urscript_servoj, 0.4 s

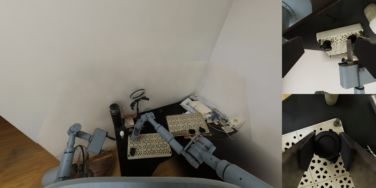R joints 144 -105 -129 -36 38 74 -44, 489 88 62, 7 33 -94, 97 -23 0, 40. L joints -94 -101 83 -107 -36 108 -86, 380 234 123, 4 -71 -71, 98 -9 15, 87. Base. Camera 22 0 875, 82 1 -57, 0 -100 -1
servoj([2.5217, -1.8344, -2.2601, -0.6220, 0.6561, 1.2851, -0.7742]) # right
rq_move(140) # right
servoj([-1.6348, -1.7629, 1.4423, -1.8701, -0.6235, 1.8893, -1.5083]) # left
rq_move(2) # left
set_base([0.000, 0.000, 0.0000])

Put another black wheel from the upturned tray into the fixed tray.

servoj([2.5162, -1.7856, -2.2461, -0.7961, 0.6393, 1.4051, -0.6824]) # right
rq_move(255) # right
set_base([0.000, 0.000, 0.0004])
